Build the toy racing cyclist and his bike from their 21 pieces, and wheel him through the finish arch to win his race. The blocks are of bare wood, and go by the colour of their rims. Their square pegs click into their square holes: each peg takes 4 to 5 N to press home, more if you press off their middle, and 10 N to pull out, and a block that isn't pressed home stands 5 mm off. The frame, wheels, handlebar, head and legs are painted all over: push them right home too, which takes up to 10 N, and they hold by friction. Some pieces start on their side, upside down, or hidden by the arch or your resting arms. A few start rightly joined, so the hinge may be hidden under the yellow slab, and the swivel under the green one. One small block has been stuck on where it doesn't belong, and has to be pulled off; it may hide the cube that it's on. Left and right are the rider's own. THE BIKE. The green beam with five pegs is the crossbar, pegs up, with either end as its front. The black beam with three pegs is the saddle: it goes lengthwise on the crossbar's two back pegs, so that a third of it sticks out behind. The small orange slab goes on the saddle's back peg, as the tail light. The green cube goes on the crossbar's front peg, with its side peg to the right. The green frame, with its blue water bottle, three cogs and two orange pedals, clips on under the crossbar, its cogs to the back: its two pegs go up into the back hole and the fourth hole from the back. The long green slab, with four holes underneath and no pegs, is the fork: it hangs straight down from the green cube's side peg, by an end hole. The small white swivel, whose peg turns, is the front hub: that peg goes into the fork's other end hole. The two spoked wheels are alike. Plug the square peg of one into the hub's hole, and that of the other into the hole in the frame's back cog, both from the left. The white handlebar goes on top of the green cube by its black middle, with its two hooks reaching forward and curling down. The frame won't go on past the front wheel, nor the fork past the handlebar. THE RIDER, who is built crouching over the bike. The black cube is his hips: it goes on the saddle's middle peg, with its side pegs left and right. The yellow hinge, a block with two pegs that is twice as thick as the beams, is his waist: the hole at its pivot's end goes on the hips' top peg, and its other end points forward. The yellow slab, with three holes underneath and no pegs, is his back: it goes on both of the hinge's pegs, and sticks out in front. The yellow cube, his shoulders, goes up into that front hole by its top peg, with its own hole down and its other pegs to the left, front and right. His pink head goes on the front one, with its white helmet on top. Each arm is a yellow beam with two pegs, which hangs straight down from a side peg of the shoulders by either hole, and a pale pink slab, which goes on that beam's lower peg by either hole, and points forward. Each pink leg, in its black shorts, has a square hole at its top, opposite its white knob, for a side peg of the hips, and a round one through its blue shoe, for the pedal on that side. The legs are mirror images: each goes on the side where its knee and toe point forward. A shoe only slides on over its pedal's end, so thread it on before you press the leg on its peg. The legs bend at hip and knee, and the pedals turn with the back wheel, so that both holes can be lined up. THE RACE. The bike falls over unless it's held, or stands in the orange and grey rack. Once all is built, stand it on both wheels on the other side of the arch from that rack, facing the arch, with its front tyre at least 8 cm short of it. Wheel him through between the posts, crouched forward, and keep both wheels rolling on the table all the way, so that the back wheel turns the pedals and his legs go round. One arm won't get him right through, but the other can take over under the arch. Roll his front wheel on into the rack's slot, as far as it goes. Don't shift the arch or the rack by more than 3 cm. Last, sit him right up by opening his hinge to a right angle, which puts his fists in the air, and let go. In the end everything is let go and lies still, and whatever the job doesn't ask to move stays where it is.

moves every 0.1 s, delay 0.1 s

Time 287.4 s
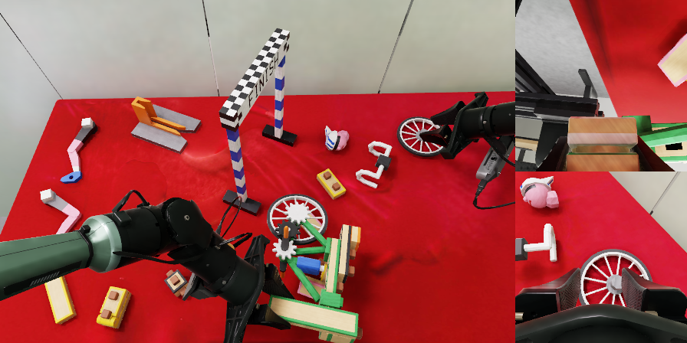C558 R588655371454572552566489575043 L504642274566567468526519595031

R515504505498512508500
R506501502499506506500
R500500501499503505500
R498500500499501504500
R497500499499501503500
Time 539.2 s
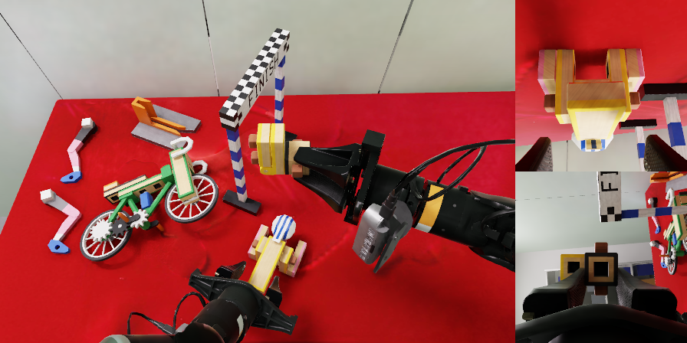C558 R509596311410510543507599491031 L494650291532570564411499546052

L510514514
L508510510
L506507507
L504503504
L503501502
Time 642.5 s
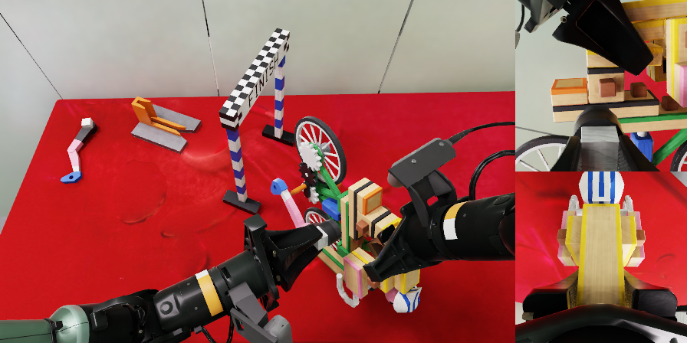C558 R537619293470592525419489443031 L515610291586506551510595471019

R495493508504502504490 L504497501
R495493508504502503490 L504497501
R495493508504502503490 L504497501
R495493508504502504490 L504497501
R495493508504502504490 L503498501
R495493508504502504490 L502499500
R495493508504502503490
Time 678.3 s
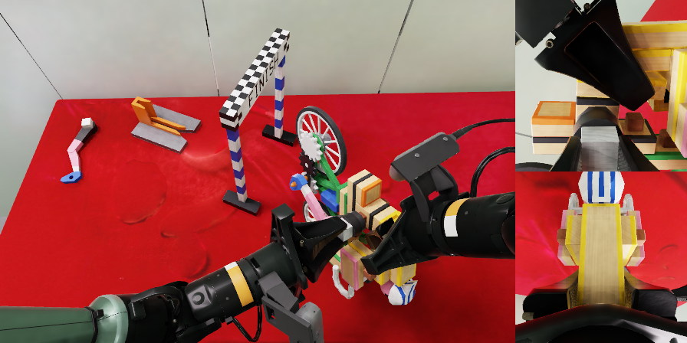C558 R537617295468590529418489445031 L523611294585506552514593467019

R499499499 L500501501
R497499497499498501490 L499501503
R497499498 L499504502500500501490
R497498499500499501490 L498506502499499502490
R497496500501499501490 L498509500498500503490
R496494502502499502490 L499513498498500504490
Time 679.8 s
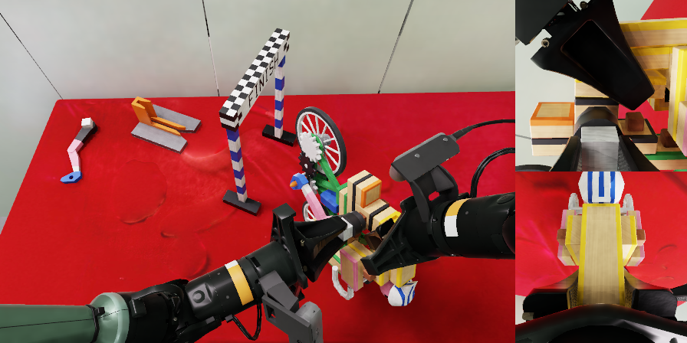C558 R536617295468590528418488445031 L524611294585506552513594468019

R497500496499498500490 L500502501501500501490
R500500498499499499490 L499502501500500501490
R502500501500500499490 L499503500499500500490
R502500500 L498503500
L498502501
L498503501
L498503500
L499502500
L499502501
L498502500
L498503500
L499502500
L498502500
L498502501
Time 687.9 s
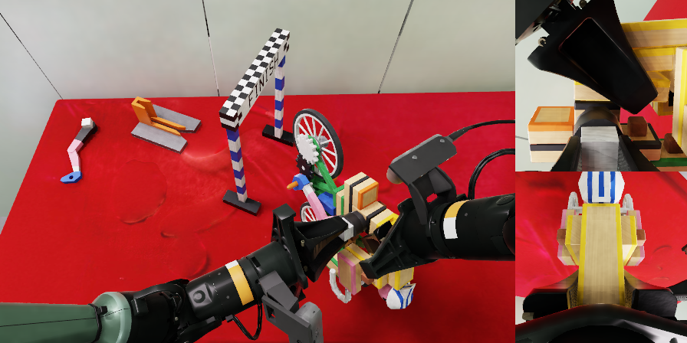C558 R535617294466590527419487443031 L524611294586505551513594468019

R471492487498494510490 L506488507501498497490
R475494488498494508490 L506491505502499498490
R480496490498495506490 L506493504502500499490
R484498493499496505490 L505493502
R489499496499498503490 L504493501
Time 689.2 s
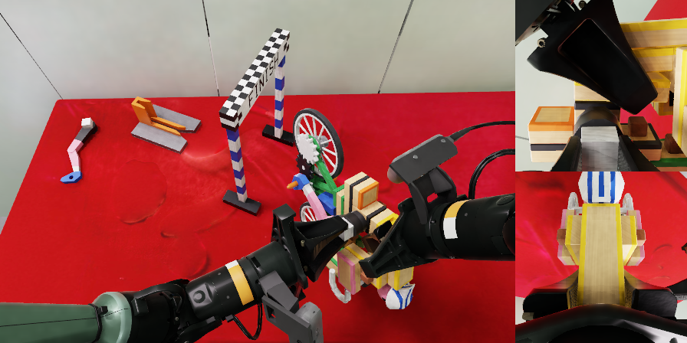C558 R535617294466590527418486444031 L524611294586505551513594469019

R503504503 L501494498
R503504503 L501495498
R503504502 L501495498
R503504502 L501494498
R503504503 L501495498
R503504503 L502495498
R503504502 L501495498
R503504502 L501494498
R503504503 L502495498
R503504503 L502495498
R503504502 L501494498
R503504502 L501494498
R503504502 L502495498
R503504502 L501495498
R503504502 L501495498
R503504502 L502495498
R503504502 L501495498
R503504502 L501495498
R503504502 L502495498
R503504502 L501495498
R503504502 L501495498
R503503502 L502494497
R503503502 L501494497
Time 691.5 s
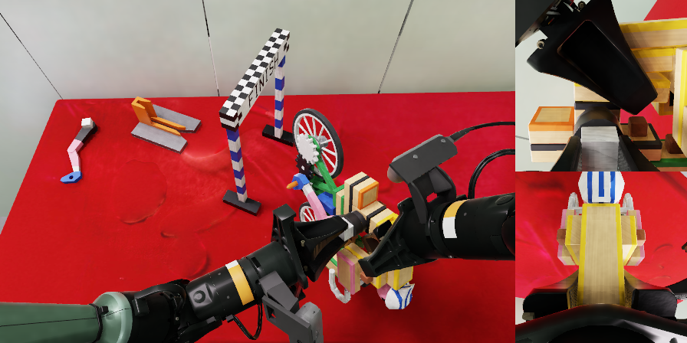C558 R535617294466590527418486445031 L524611294586505551513594469019

R502502501 L501494497
R503502501 L502494497
R503502501 L502494497
R502502501 L501494497502501499523
R502502500 L501494497502501499523
R502501500 L501495497501501499517
L501495497
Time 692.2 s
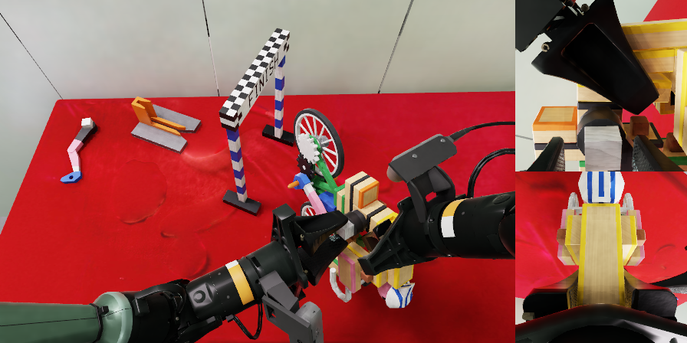C558 R536618295468590528417487446031 L524611294586505552514594469039

L501495497
L501495497
L498495495
L495495494
L486496489
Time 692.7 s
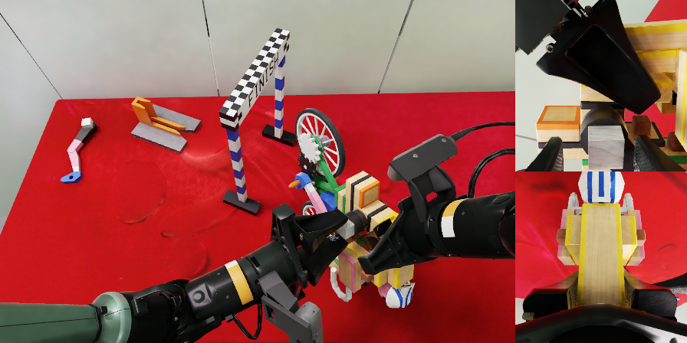C558 R536618295468591528417487446031 L523610294586504552514594470040

L478496485
L471497486
R499499499 L467497489
R499499499500499501490 L464498494501500500500
R499498499 L462499498
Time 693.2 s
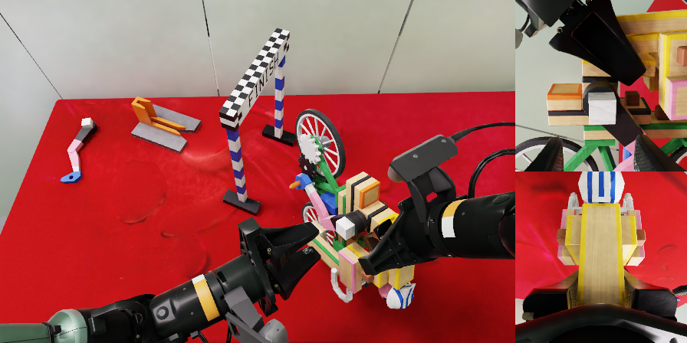C558 R536618295468591527417487446031 L513610289586504552514594470040

R497498499503498501490 L465501503499499500500
R497498499505497502490 L468502507498498500500
R494499498510494503490 L472504520495493500500
R492499499516491504490 L474508530492489500500
R489498499520488505490 L469512544488482500500
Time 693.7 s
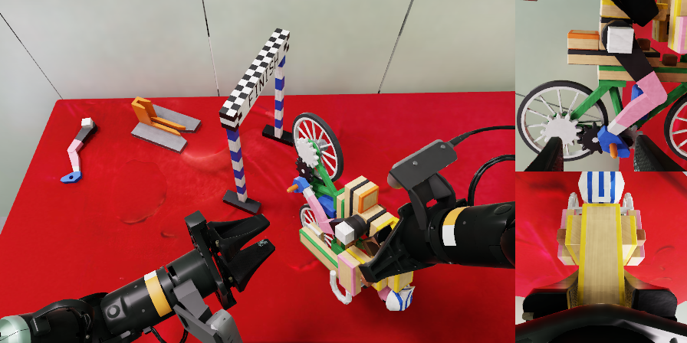C558 R535619293465588531420490441031 L497611296581506559517593467040

R488497499522487506490 L464514553486478500500
R485495497522486508490 L455516558484474498500
R484493496523486509490 L450515561483472497500
R482492493522485510490 L448517561482472495500
R481490491522484511490 L448519561480472494500
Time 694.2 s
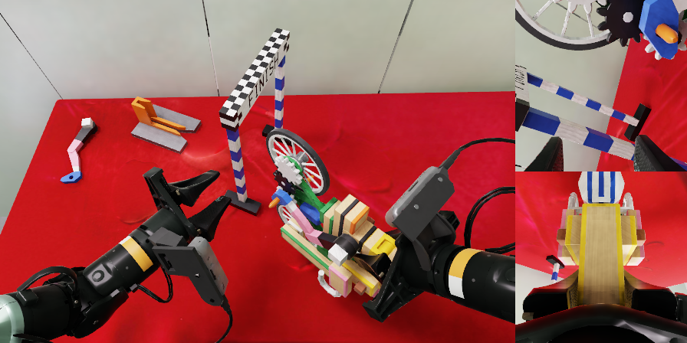C558 R532621290454577544432501427031 L480616316558517579531586459040

R481489489521483511490 L451522562478473491500
R481488488521483511490 L453524563476473490500
R482488494521484507490 L453527562476473488500
R483487500522485503490 L451529560476473487500
R483488508522486499490 L446531555477473486500
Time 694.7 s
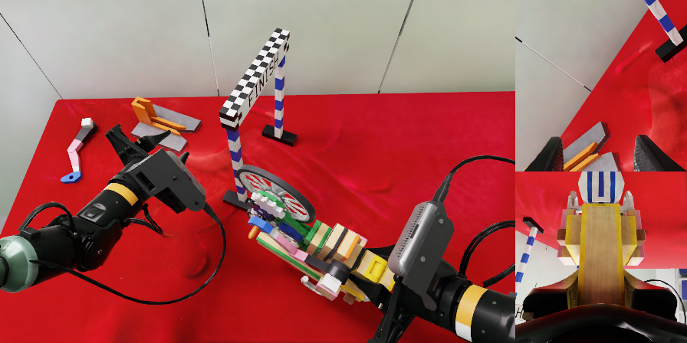C558 R527622286438562549449516415031 L459624343527537589560566454040

R482490511522486496490 L443532551477473485500
R478494512521484495490 L440532547478473484500
R477501512520483493490 L439532545479473484500
R477505509519482492490 L440531545479474486500
R477506507519481492490 L442530546479476488500
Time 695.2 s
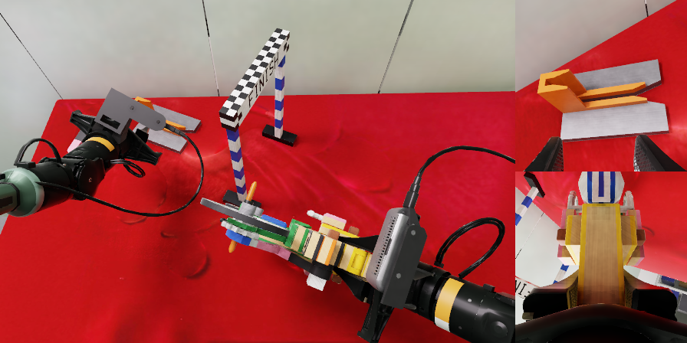C558 R522623291434554551468542415031 L433637364503559580588537469040

R478507502518480493490 L442530543478477489500
R479506499517480494490 L440531540478477488500
R483504498515481494490 L440531531479477487500
R486503498515481494490 L441531524479478488500
R489500501517481494490 L452526514483481488500
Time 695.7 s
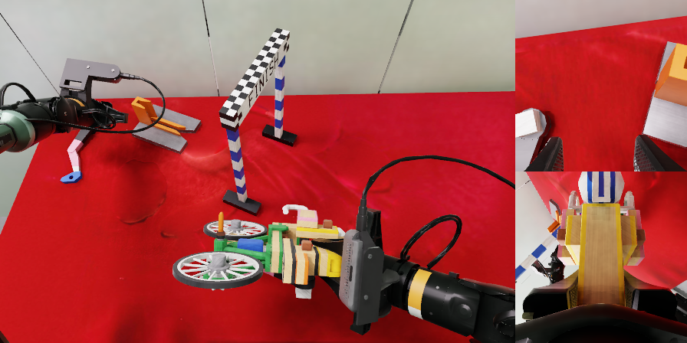C558 R516630292429555545498562422031 L406650382490580559599516495040

R491497504518482494490 L462521507486484489500
R494496507518483494490 L477513502490490492500
R496495509518483494490 L489507501494494495500
R498495510517482494490 L498502500497498497500
R499496508517481494490
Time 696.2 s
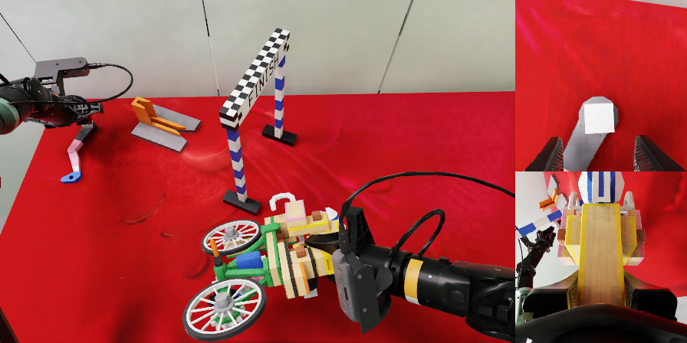C558 R515632296426555540527578443031 L391658385490589544599505512040

R500499505515481494490 L502499501
R501501503514482495490 L502498501
R502501501511485496490 L502498500
R502500500508487498490 L502499500
R500498500505491500490 L502499500
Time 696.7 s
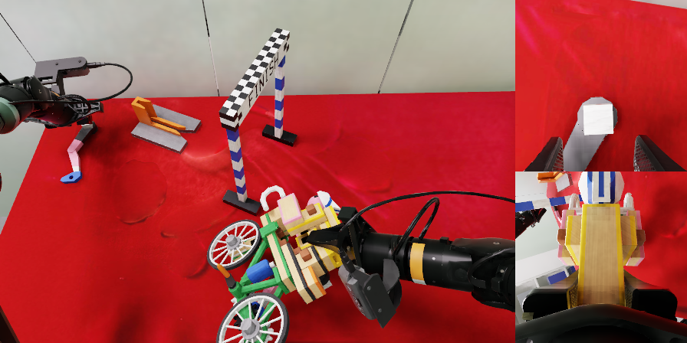C558 R518635298424556532547582467031 L391658385491589544599504513040

R498497499503495501490 L502498500
R497496499501498502490 L502498500
R497495500500499503490 L502499500
R497495500500500503490 L502499500
R497495501500500504490 L502498500
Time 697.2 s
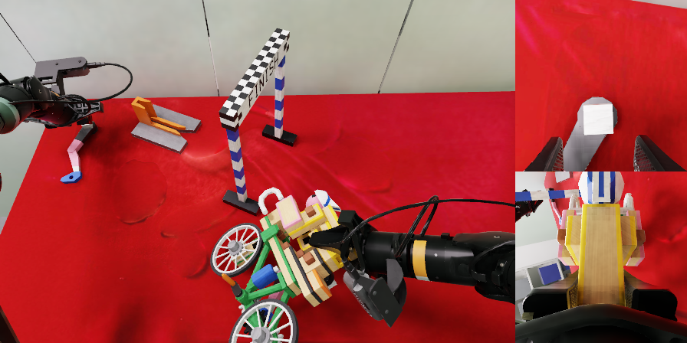C558 R518635298423557530550582471031 L391658385491589544599504513040

R497495501499500504490 L502498500
R497495500499500504490 L502498500
R497494501499501504490 L502499500
R497495500499501503490 L501499500
R497495500499501503490
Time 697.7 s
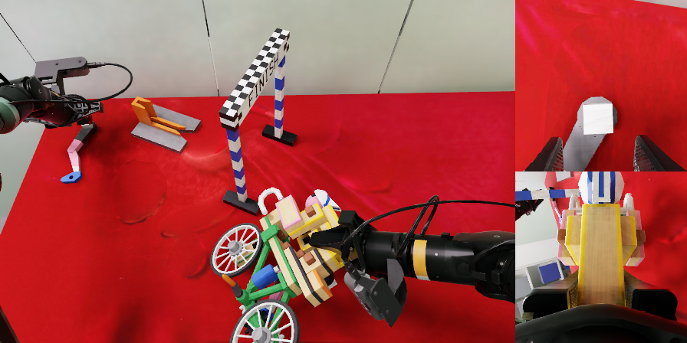C558 R518635298423557530550582472031 L391658385491589544599504513040

R497495501499501503490 L501498500
R497495501499501503490
R497495501499501503490
R498495501499501503490
R498495501499501503490
R497495501499501503490
R497495501499501504490
R497495501498501504490
R497495501499501504490
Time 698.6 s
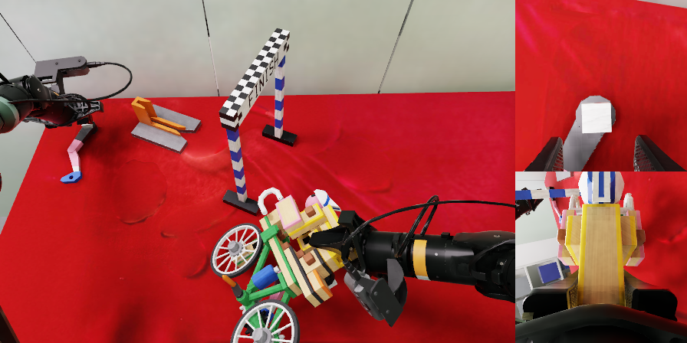C558 R518635298423557529550582473031 L392657385491590544599503513040

R497494501499501504490
R497494501499501504490
R497494501498501504490
R497494500498501504490
R497494500498501504490
R497495500498501504490
R497494500499501504490
R497494500499501504490
R497495500499501504490 L500501501
R497494500499501504490 L500503502500499501500
R497494500499501504490 L500508505500498501500
R497494500498501504490 L500514508500497502500
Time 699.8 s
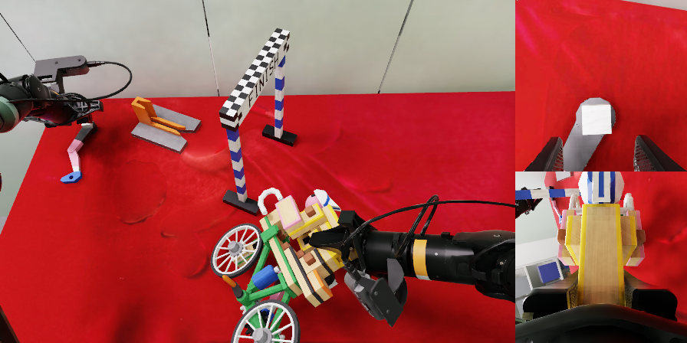C558 R518635298423557529550582473031 L391657385491589544599503513040

R497495500498501504490 L500519510
R497494500498501504490 L501520511
R497494501499501504490 L501515509
R497494501499501504490 L501510507
R496494500499501504490 L501505505
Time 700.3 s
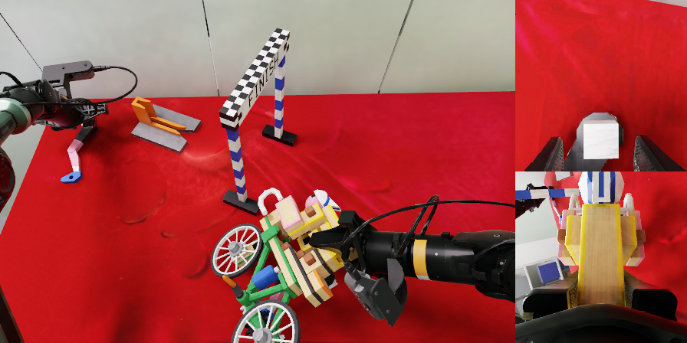C558 R518635298423557529550582473031 L391664388489590542599504516040

R496494500499501504490 L501502504
R497494501499501504490 L502502503
R497494501499502504490 L502502503
R497494501499501504490 L502502502
R497494501499501504490 L501502501
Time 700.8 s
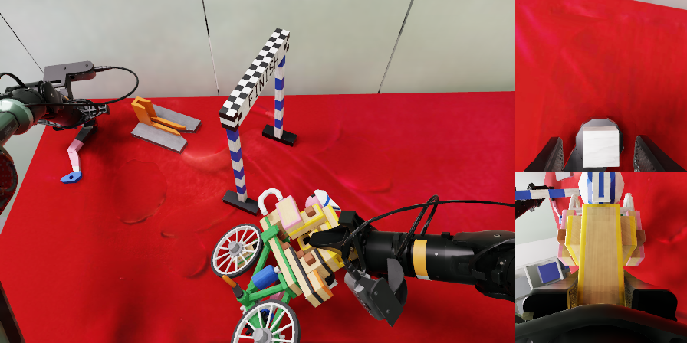C558 R518635298423557529550582472031 L391664388489590543599505516040

R497495500499501504490 L501501501
R496495500499501504490 L501502501
R496494500499501504490 L501502501
R497495500498501504490 L501501501
R497495500498501503490 L501501501
R497495500498501504490 L501502501
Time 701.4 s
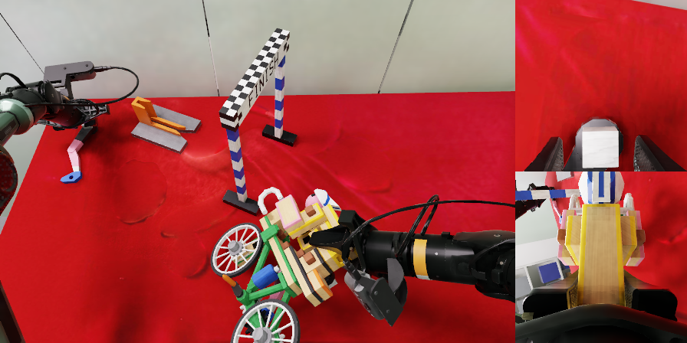C558 R518635298423557530550582473031 L391664389489590543599505516040

R497495500498501504490 L501502501
R497495500499501504490 L501501501
R497495500499501504490 L501501501
R497495500499501503490 L501502501
R496495500498501504490 L501502501
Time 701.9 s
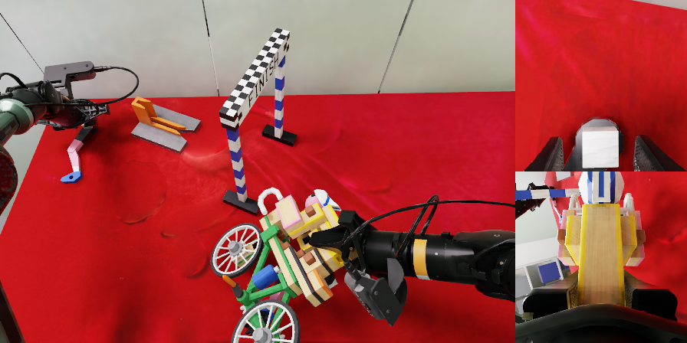C558 R518635298423557529550582473031 L391664389489590543599505516040

R497495500498501504490 L501501501
R497495501498502504490 L501502501
R497495500498501504490 L501502501
R497495500498501504490 L501501501
R497495500498501504490 L501501501
R497495500498501504490 L501502501
R497495500498501504490 L501502501
R497495500498501504490 L501502501
R496495500498501504490 L501501501501500500460
R497496500499502503490 L501501501501500500460
R498497501 L501502500500500500476
R499498501 L501502499500500501482
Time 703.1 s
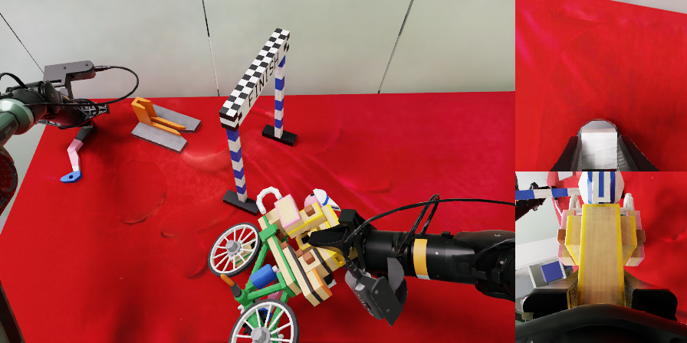C558 R518634298422555529548583472031 L391664389489589544599505516019

L501502499499500501482
L501503499499500500482
L501503499
L502502499
L501502499
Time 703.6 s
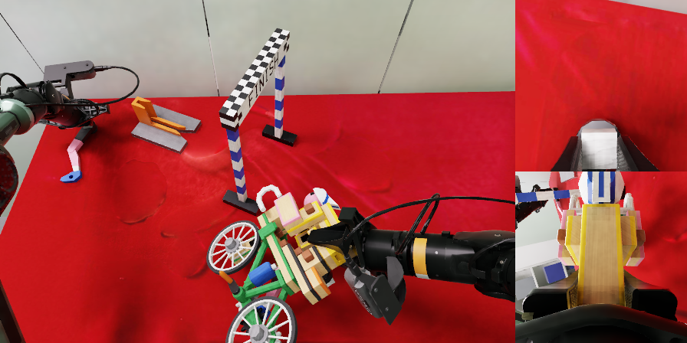C558 R517634298422555530547583471031 L391664389488589544599505516019

L501502499
L501502499
L501502499
L501502498
L501502498
L501502498
L501502498
L501502498
L501502498
L501502499
L501502499
L501502499
L501502499
L501502499
L501502499
L501502499
L501502499
L501502499
L501501499
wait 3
L501502499
hold
L501497499
L501493499
L502483497
L503473496
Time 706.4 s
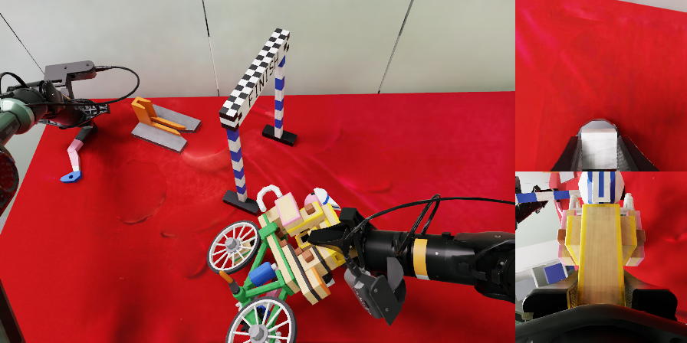C558 R517634298422555530547583471031 L391664388489590542599505515019

L509466494501503500490
L516461493502505499490
L530461486500509499490
L542462479498512497490
L553461470497516496490
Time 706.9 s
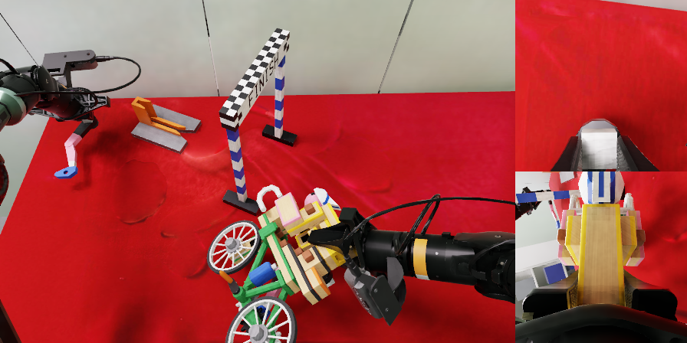C558 R517634298422555530547583471031 L398653384492591541600505508019

L559460464497518496490
L560460458497520495490
L560460455497521495490
L558462450497521495490
L556464447498521494490
